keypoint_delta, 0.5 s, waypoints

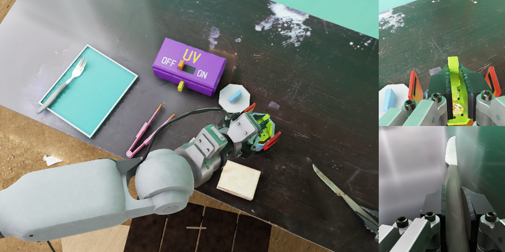R 404 856 48, -67 34 66, 70 0 71, 18. L 161 728 235, 67 53 52, 61 -1 -79, 9. Camera 863, 0 96 29, 100 0 0

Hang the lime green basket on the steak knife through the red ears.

R393396507522497527499495500 L500500500495500507505500493
